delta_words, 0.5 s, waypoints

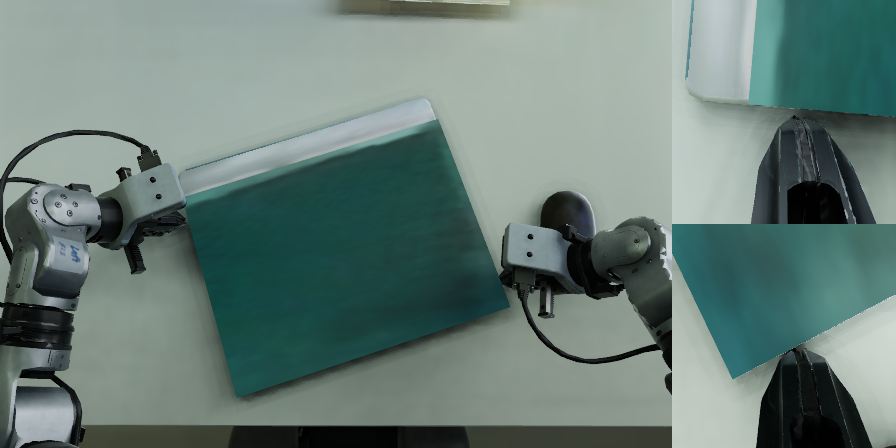R 205 690 80, -53 85 -6, 16 17 97, 0. L -198 681 150, 48 86 17, 39 -3 -92, 0. Camera 702, 0 98 21, 100 0 0

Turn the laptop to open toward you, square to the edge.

R left 20 down 1 near 9 tipnear 1 ccw 1 tipleft 2 L right 17 down 6 away 2 cw 2 tipright 2 open 1
